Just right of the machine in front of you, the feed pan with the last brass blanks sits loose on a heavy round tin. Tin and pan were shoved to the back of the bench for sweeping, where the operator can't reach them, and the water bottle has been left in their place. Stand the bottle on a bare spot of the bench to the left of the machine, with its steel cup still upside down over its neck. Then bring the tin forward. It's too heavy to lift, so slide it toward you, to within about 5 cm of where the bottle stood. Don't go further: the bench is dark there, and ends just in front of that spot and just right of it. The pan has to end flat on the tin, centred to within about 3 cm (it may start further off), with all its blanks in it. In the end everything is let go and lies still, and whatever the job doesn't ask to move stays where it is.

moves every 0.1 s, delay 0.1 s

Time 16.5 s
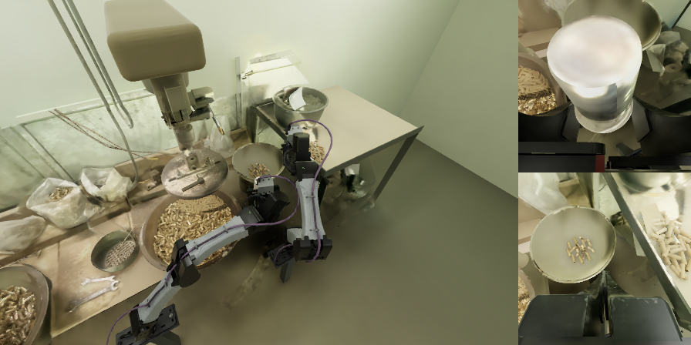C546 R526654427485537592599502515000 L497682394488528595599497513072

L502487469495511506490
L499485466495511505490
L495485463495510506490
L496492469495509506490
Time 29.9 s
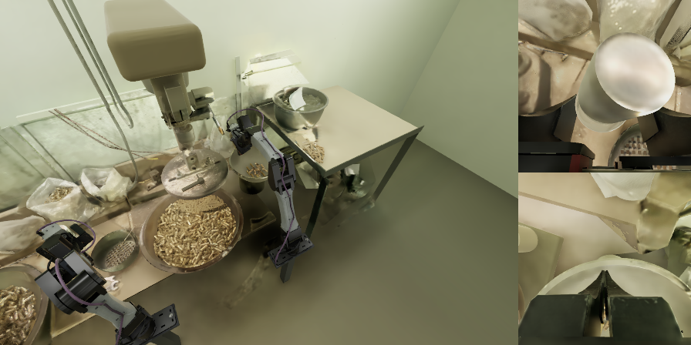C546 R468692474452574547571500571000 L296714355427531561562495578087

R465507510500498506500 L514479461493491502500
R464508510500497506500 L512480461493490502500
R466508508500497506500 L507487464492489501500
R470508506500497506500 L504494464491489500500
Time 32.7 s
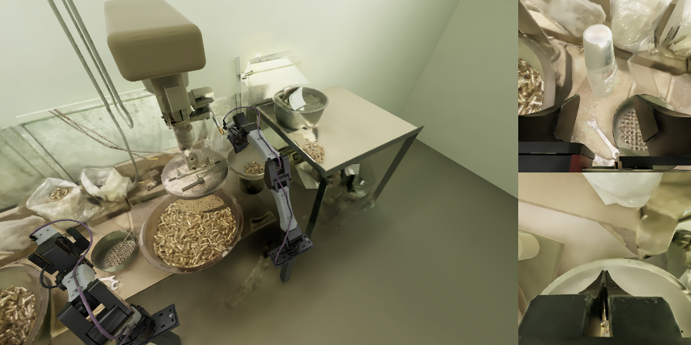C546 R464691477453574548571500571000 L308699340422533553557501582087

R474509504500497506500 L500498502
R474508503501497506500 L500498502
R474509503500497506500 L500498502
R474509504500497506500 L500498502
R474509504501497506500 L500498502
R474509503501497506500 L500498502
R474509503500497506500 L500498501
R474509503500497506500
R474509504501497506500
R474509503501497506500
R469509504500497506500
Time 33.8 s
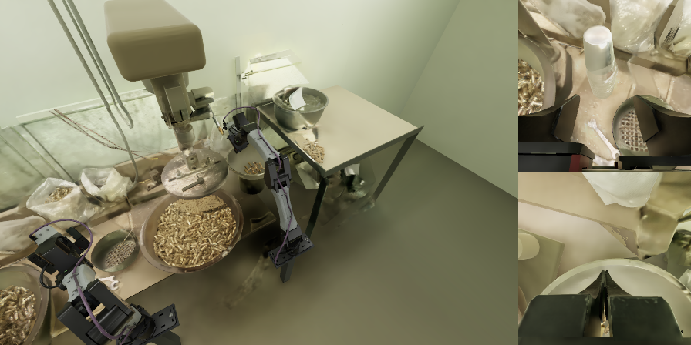C546 R464691477453574548571500570000 L308699340422532553557501582087

R465509505500497506500
R462508506501497506500
R460509506501497507500
R464509504500497507500
R468507504500497507500
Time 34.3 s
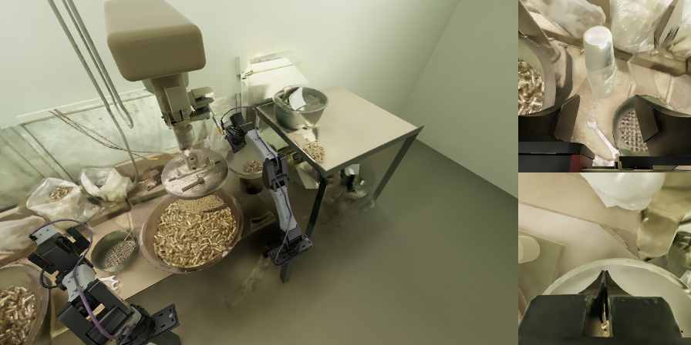C546 R461692478454575548571499571000 L308699340422532553557501582087

R484504499500500509500
R498502494499503511500
R510499486498506513500
R521495479496508513500
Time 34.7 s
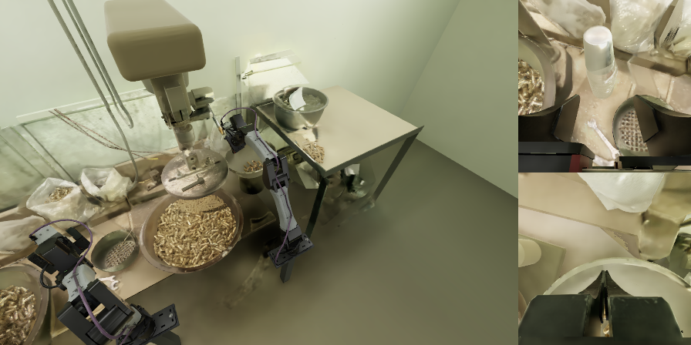C546 R461692477452572550572500569000 L308699340422532553557501582087

R520497480495507512500
R516489473494508512500
R519471467497510513500
R523457462499513514500
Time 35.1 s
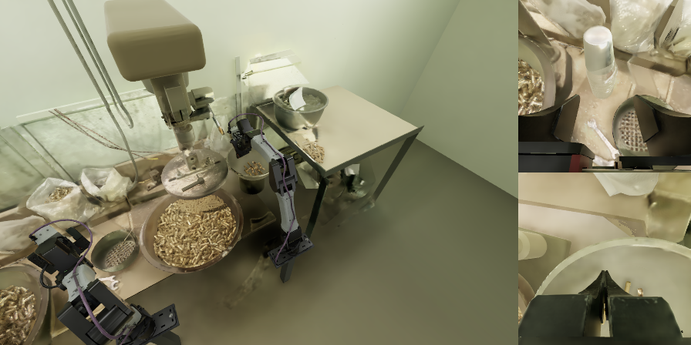C546 R467694470451573547576510564000 L308699340422532553557500582087

R523452461500513514500
R517462468500511512500
R518478469497511510500
R519490469495511508500
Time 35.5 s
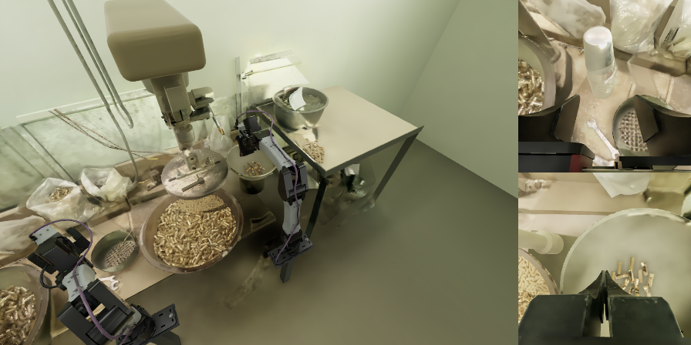C546 R473681459448566554580517557000 L308699340422532553557500582087

R520493470495511507500
R518489475497510507500
R517489479498509506500
R516493482497508505500
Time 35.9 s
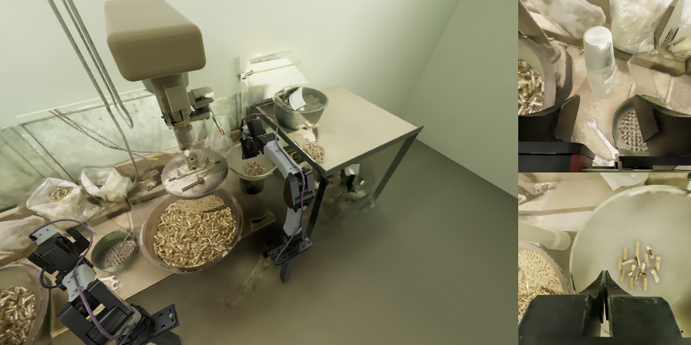C546 R476678451448565555583524551000 L308699340422532553557500582087

R515497484497508504500
R514498485497507503500
R514498485497507503500
R514498486497507502500
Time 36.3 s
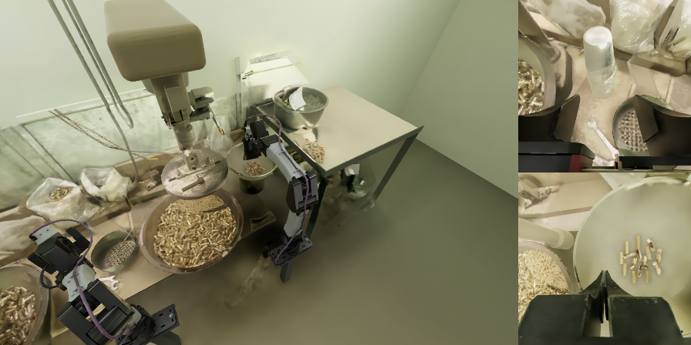C546 R478677448447564556584527548000 L308699340422532553557500582087

R515499485497507502500
R515500485497506502500
R514501486497506501500
R512502489497505501500
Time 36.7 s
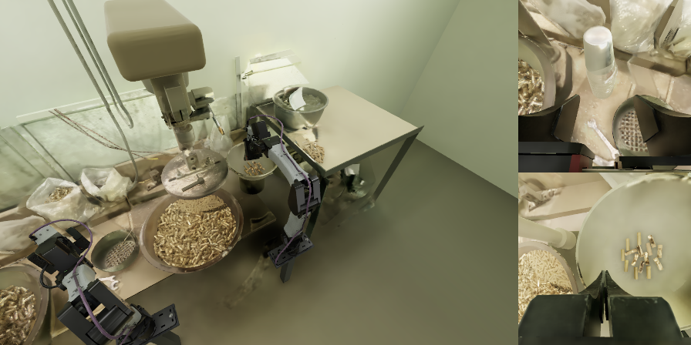C546 R479675446447563557584529546000 L308699340422532553557500582087

R511503491497505500500
R510504491497504500500
R510505491497504500500
R511504491497504500500
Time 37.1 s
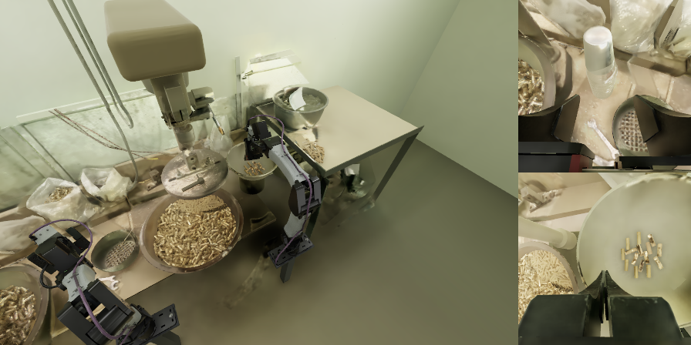C546 R480675446447562558584529546000 L308699340422532553557500582087

R509503493497504500500
R506500497498503500500
R503501498
R501502499
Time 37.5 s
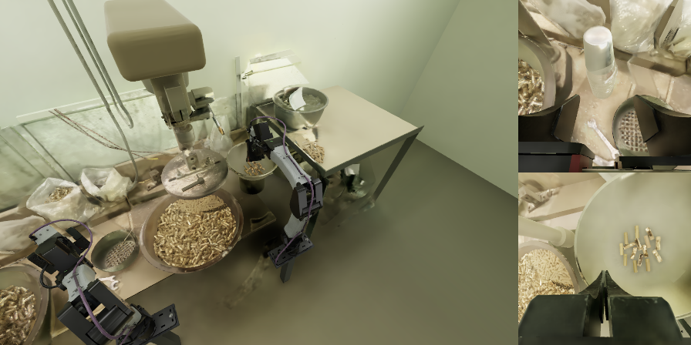C546 R482675444449564558585530542000 L308699340422532553557500582087

hold
hold
hold
R508499488499503504500
R515499475498507508500
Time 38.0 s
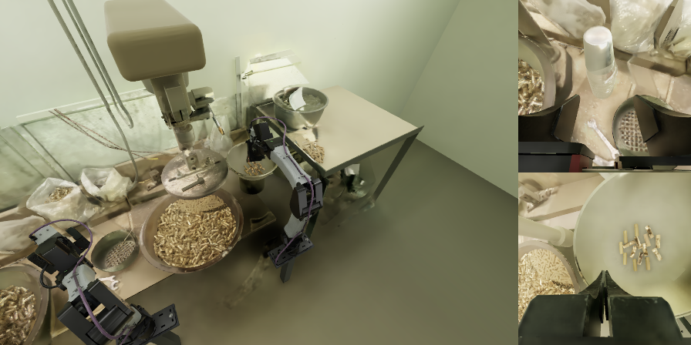C546 R482676443449564558586531541000 L308699340422532553557500582087

R516495474499508509500
R515491473500509511500
R516494473499511513500
R516501473497511513500
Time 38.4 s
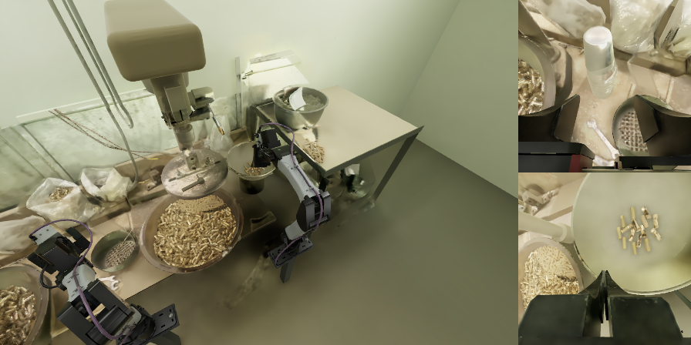C546 R489676433451562561587538532000 L308699340422532553557500582087

R517505475498513515500
R517509477498514518500
R511509485498511515500
R507512497500510516500
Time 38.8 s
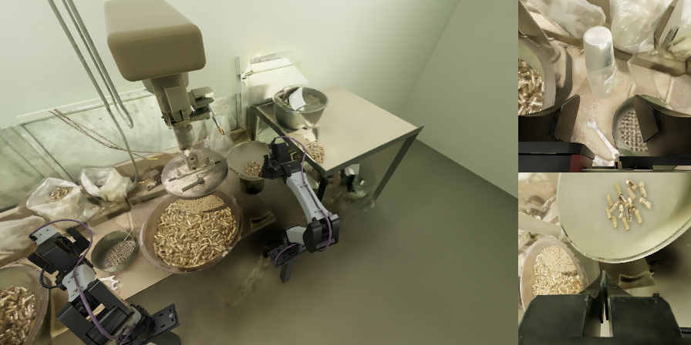C546 R498681422454560566586549515000 L308699340422532553557500582087

R504517506501511518500
R503518508501509515500
R502514515503509516500
R500510523506509517500
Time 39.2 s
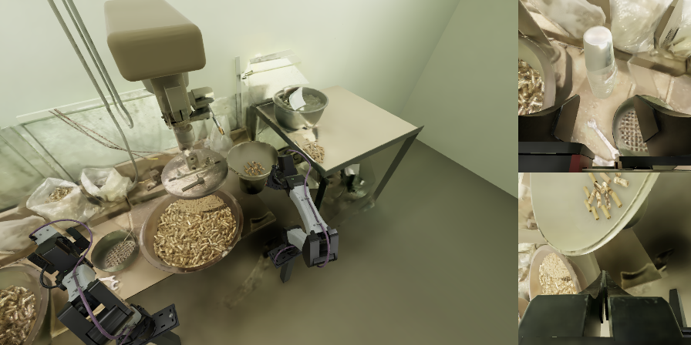C546 R503692420458559569581559499000 L308699340422532553557500582087

R502515526505509516500
R501514530506508516500
R501510535508508516500
R502511539508508516500
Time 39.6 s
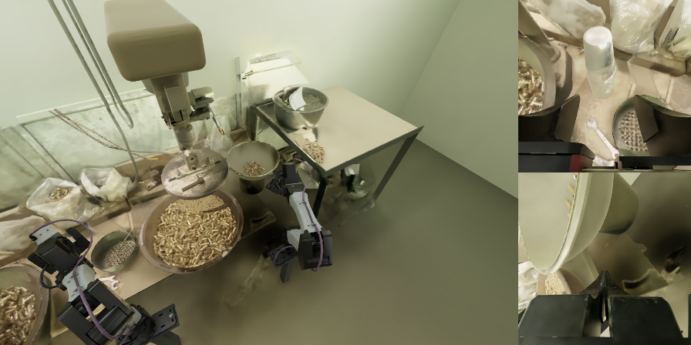C546 R507703425461555574572568487000 L308699340422532553557500582087

R499502532508505513500
R499500535509505513500
R501498539510505514500
R504503545509507515500
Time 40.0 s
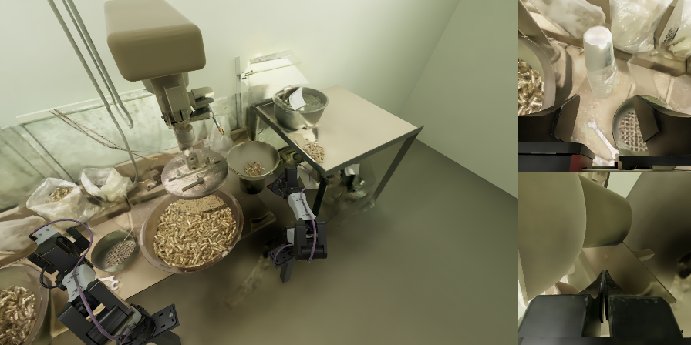C546 R510711433464552578562576479000 L308699340422532553557500582087

R502498535509504511500
R500495536510504511500
R501491541513504512500
R502496540511504512500
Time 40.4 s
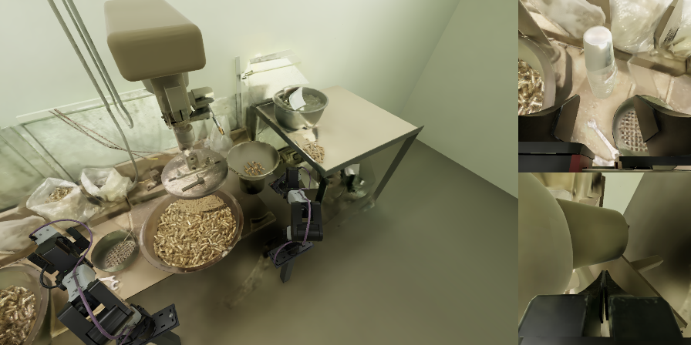C546 R512717442466548581552581473000 L308699340422532553557500582087

R503499541510505513500
R502495544512505514500
R500490539512503511500
R499488542513503512500
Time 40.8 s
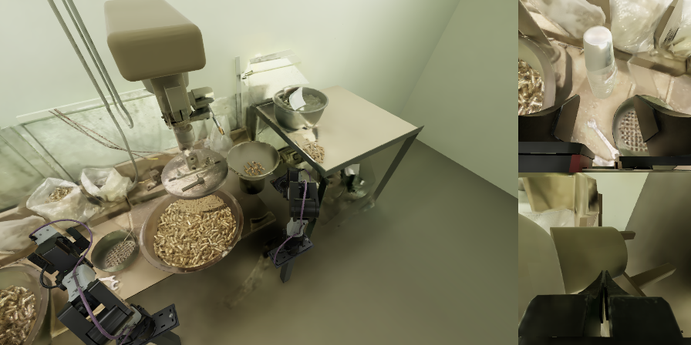C546 R515724452469546583540586468000 L308699340422532553557500582087

R499482549515504512500
R499481544515503510500
R497481546515503511500
R496480550516504512500
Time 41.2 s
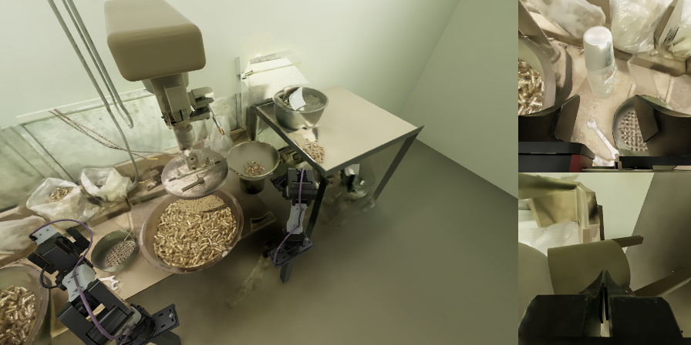C546 R515728461469540586529590468000 L308699340422532553557500582087

R496482545515503510500
R493484545515503510500
R489483547516503511500
R488484543515502509500
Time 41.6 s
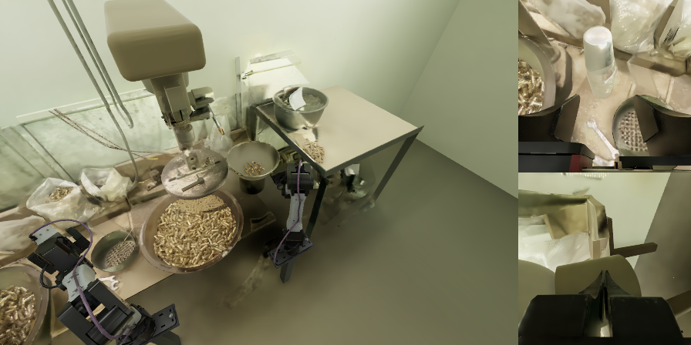C546 R515729472470532590518594472000 L308699340422532553557500582087

R485485542515501511500
R483485544515501512500
R484485540514500510500
R480488539514499511500
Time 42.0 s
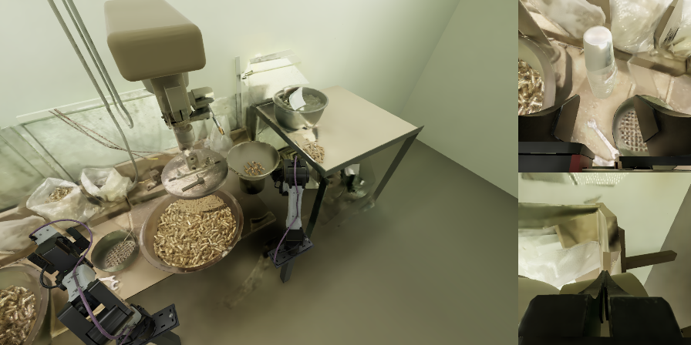C546 R511730484469522593507597479000 L308699340422532553557500582087

R479488539515498512500
R482490532514498510500
R482493528513496510500
R482492527514494511500
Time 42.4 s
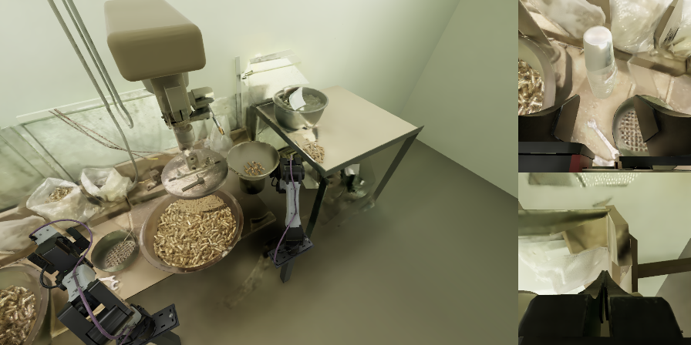C546 R507730495467512594498599486000 L308699340422532553557500582087

R482492530516491511500
R481496526515488511500
R482496519514485510500
R485495516513484509500
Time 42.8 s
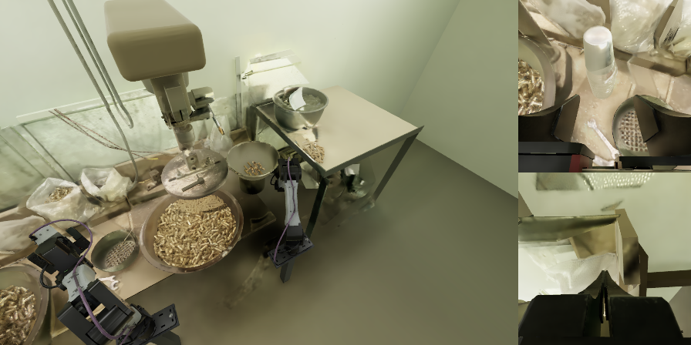C546 R504731505463500593488599495000 L308699340422532553557500582087

R488495513512483508500
R492496511511483506500
R494498509509482504500
R493500506508481503500
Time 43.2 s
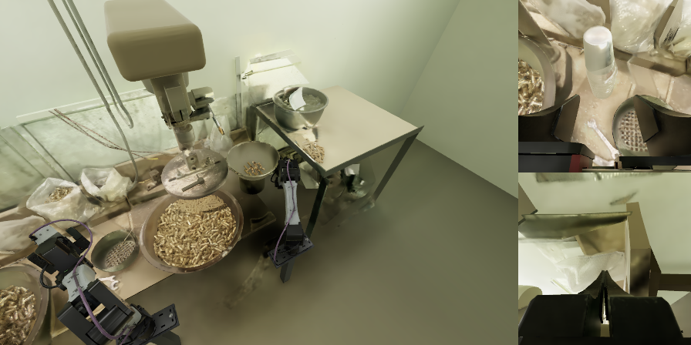C546 R502729512452488587479598502000 L308699340422532553557500582087

R492501505506480501500
R491505504503480499500
R490509503500479496500
R491513503498479495500
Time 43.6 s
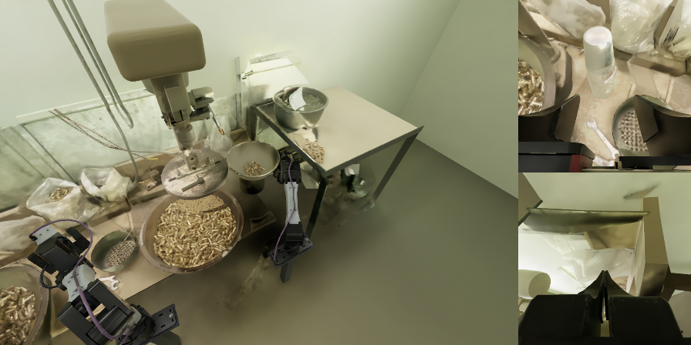C546 R502724516439480577477597507000 L308699340422532553557500582087

R490518502496479493500
R490522500494480492500
R490525499493480490500
R489526498493480489500
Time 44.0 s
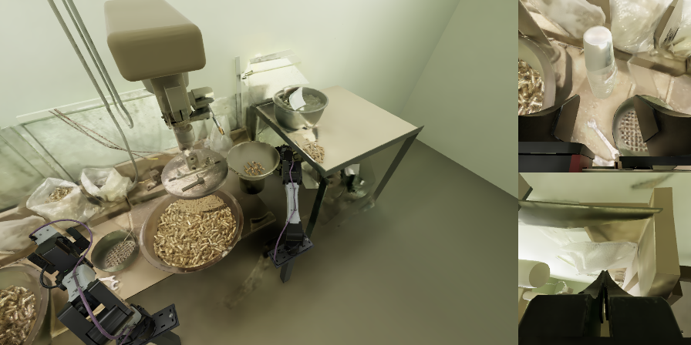C546 R500721519426483564481598504000 L308699340422532553557500582087

R490528496494480487500
R490530494494481487500
R490532492495481487500
R490533490495481487500
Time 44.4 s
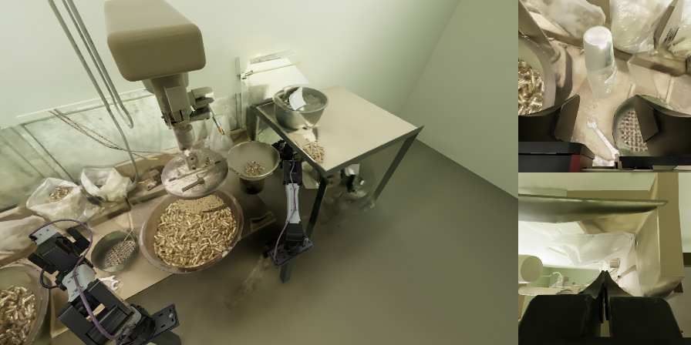C546 R498720520414492551490600499000 L308699340422532553557500582087

R490534485496481488500
R489534481495481488500
R487534473496480489500
R485534467497478489500
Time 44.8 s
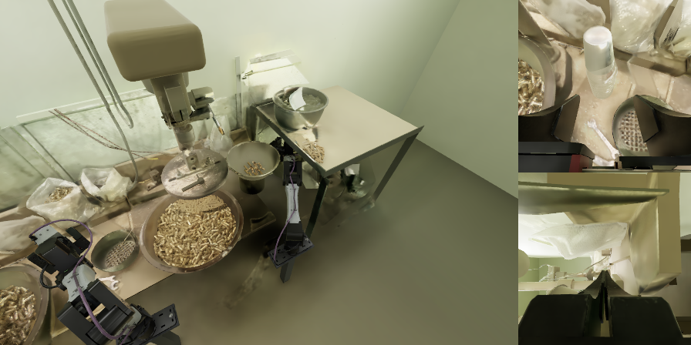C546 R496722518408503538503600498000 L308699340422532553557500582087

R484533457497479491500
R483529451498480492500
R482529448496482494500
R483514453499484496500
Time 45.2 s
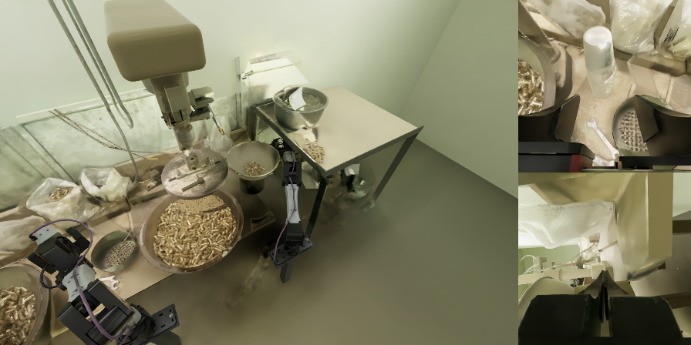C546 R494729510404515524514599496000 L308699340422532553557500582087

R487500464502487499500
R490490471505489500500
R491484476506490501500
R491481479506491501500
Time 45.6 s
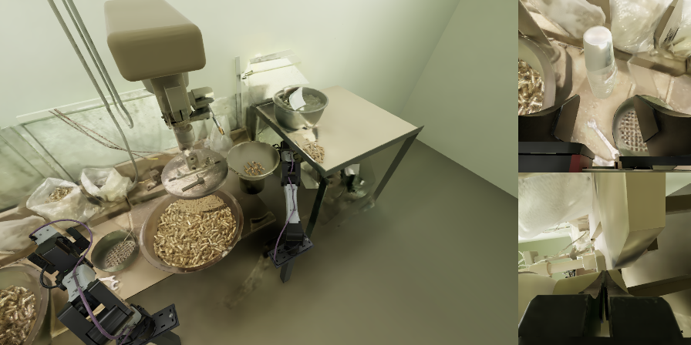C546 R492736500403521515521598494000 L308699340422532553557500582087

R490479481506492502500
R490482482505492502500
R490483483505493502500
R491484483504493502500
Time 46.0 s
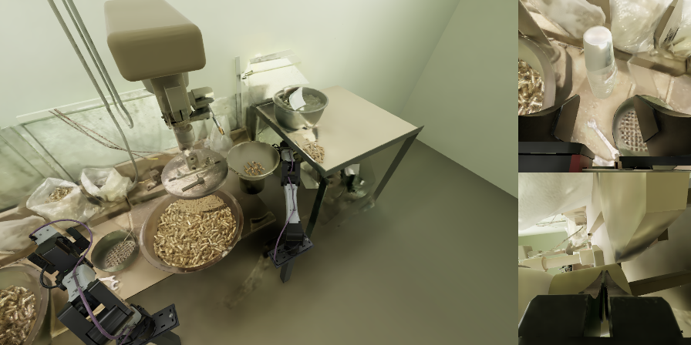C546 R491735497403523512523597497000 L308699340422532553557500582087

R491485485503494502500
R492485487503495502500
R492484491503496503500
R492484493503496503500
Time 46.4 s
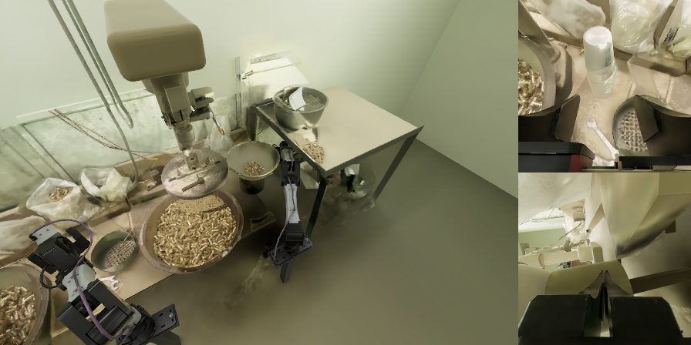C546 R491735494403524509524597499000 L308699340422532553557500582087

R492486494503496503500
R492487494503496503500
R493488495502497503500
R495491497501498503500
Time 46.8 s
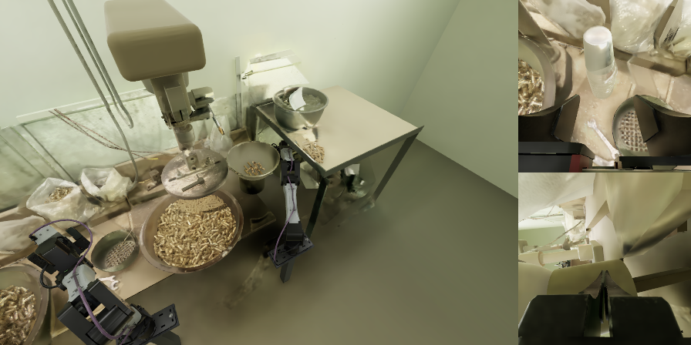C546 R490733493403524508524597501000 L308699340422532553557500582087

R498492498501499503500
R500493499
R501495500
hold
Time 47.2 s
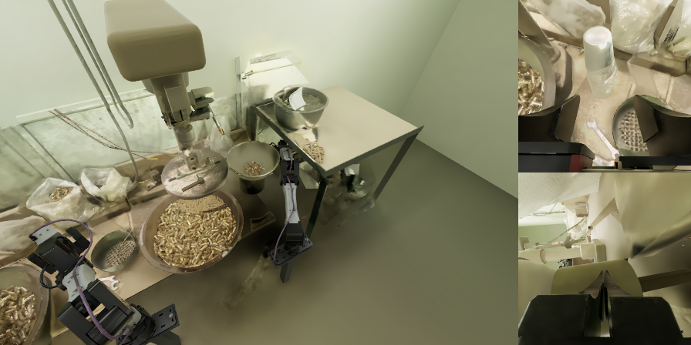C546 R489730493403521507522598502000 L308699340422532553557500582087

R501504501
R501505501
R501505501
R501504501
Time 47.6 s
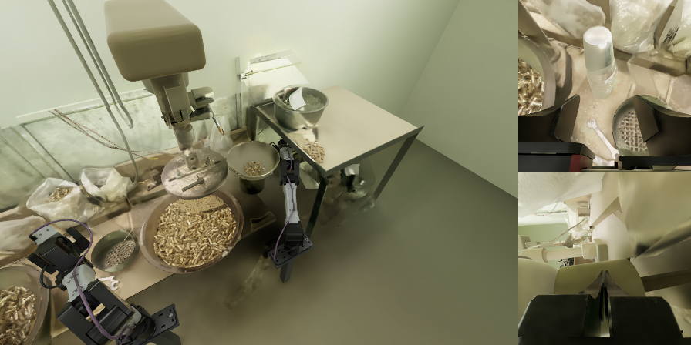C546 R489730492402521506521598502000 L308699340422532553557500582087

R501502501
R501502501
hold
hold
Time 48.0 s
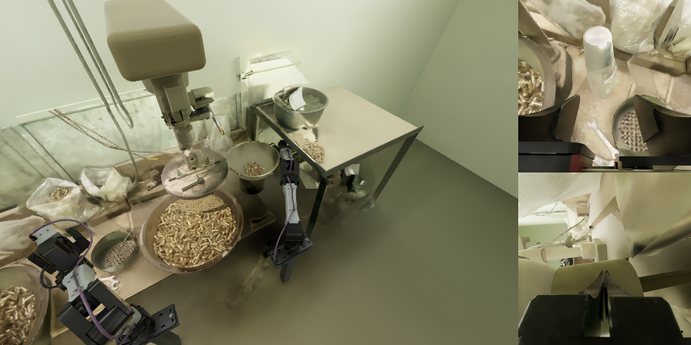C546 R489731492402521506521598501000 L308699340422532553557500582087

hold
R499493500
R498486499499499500500
R497480498
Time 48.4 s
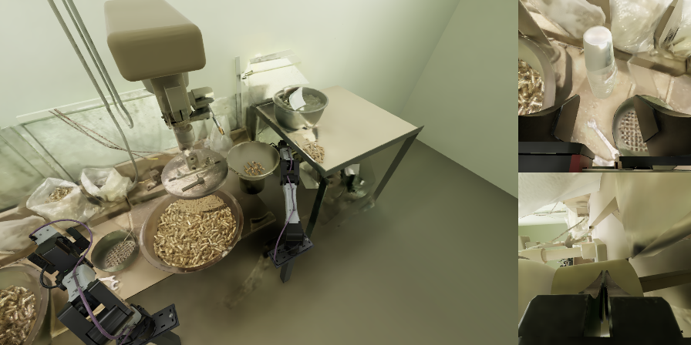C546 R489731492402521507521598502000 L308699340422532554557500582087

R496475498
R495488494496498500500
R494492493495498500500
R493494493496498501500
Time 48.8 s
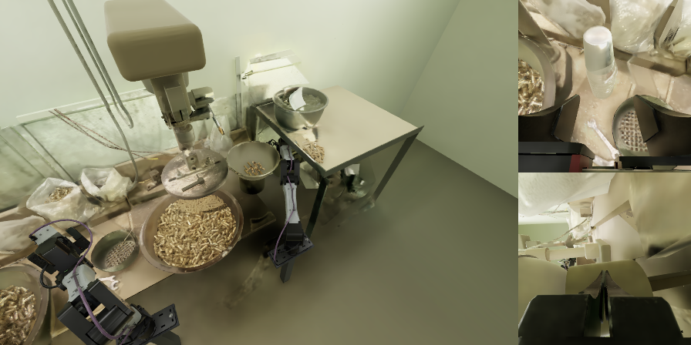C546 R489724493402520507521598505000 L308699340422532554557500582087

R492508491494497501500
R492513490493497501500
R492513490493497501500
R492513492495497501500
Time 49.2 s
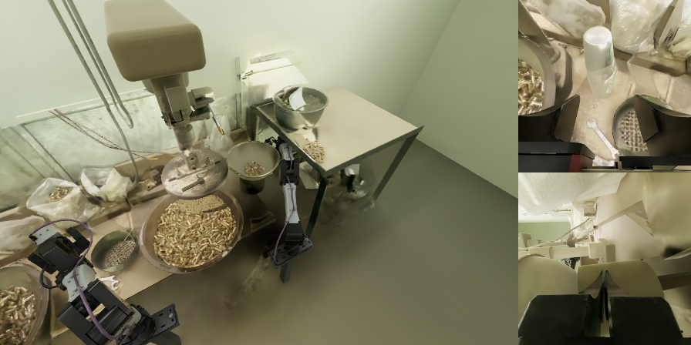C546 R487720493402520506520598505000 L308699340422532554557500582087

R492514492495497501500
R492516492495498501500
R493518492494498501500
R493518492494498501500
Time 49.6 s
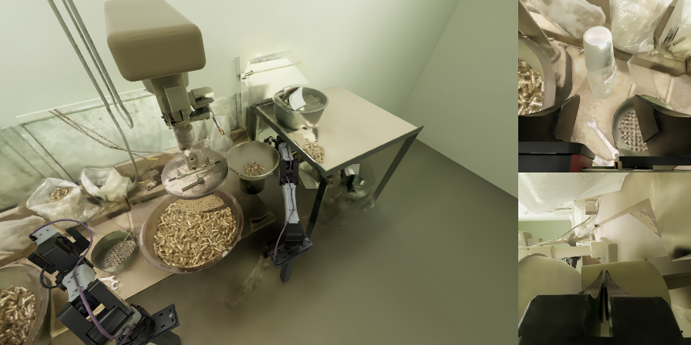C546 R486720492402519504520598503000 L308699340422532554557500582087

R493509494497498501500
R492501493497497502500
R491498489495497503500
R492498490495497503500
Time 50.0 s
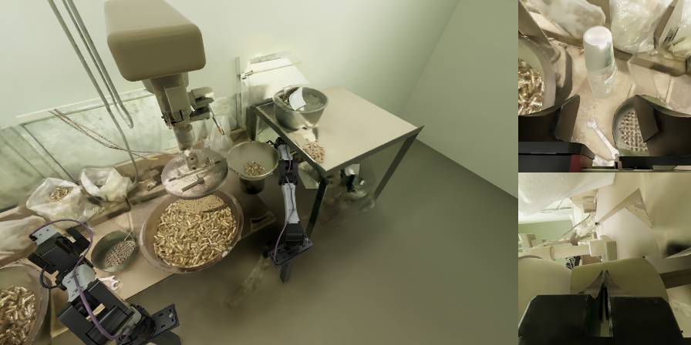C546 R485723490402519502519598498000 L308699340422532554557500582087

R492499488493497503500
R493498486491497503500
R492499485490497502500
R491499484490497502500
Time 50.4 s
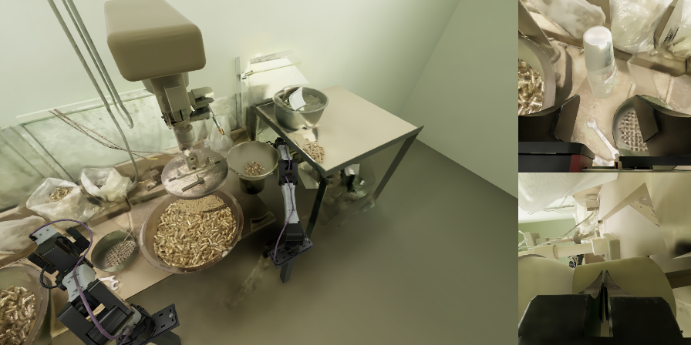C546 R484722489401517501517598496000 L308699340422532554557500582087

R490498482489497503500
R489498480487496503500
R490498480486496503500
R490498480485496503500
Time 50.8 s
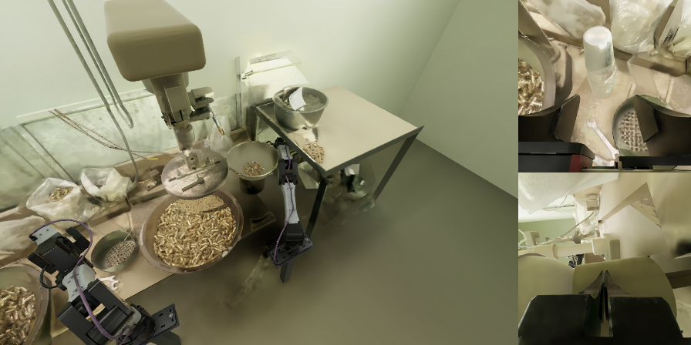C546 R484722489401517501517599497000 L308699340422532554557500582087

R490498480485496503500
R489498480484496504500
R489499480484496506500
R489499480483496506500
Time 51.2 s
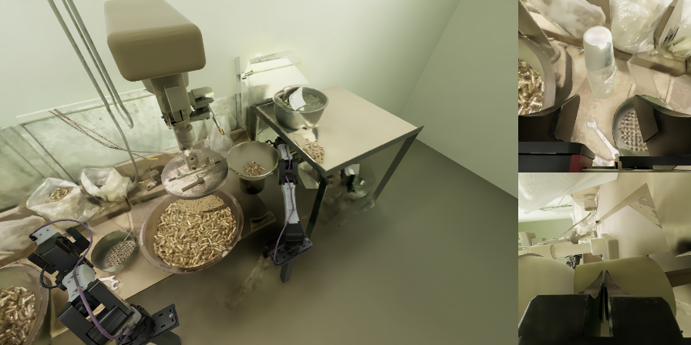C546 R484722489402519501519598499000 L308699340422532554557500582087

R489500480483496506500
R489499480483496506500
R489500480483496506500
R487502475479496507500
R485502471475495508500
R483503468471495509500
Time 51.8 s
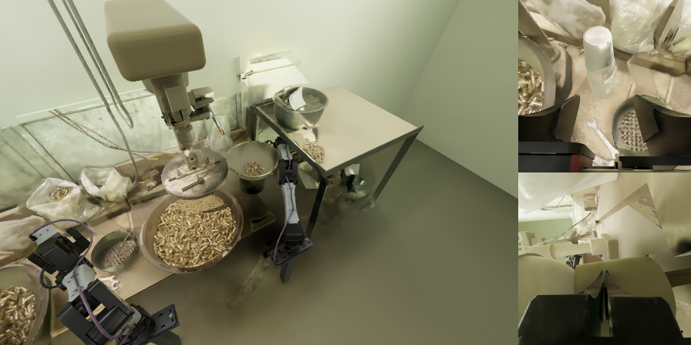C546 R484722489402519501519598499000 L308699340422532554557500582087

R481504464467495508500
R480506461466494508500
R478507457465493506500
R476510451465492506500
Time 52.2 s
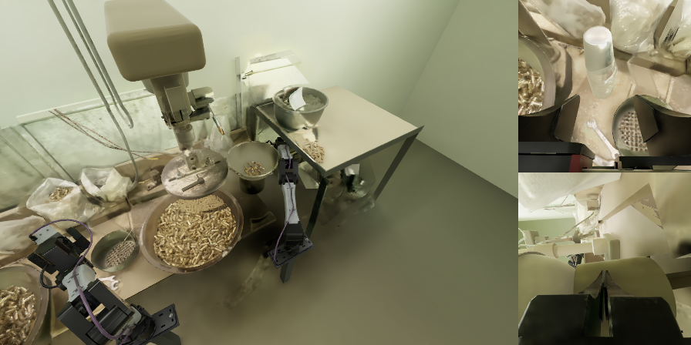C546 R484722489401516501516599499000 L308699340422532554557500582087

R474512446464491506500
R472512440464491506500
R470514436464490505500
R468514432464490504500
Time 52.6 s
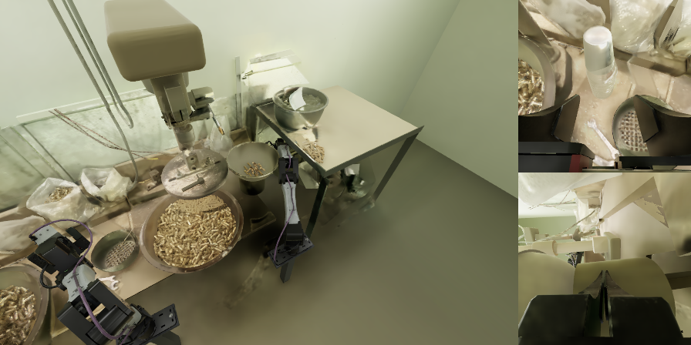C546 R485722486401514500514599499000 L308699340422532554557500582087

R464514434464489503500
R466514431466489502500
R466514431465489502500
R459517423461487502500
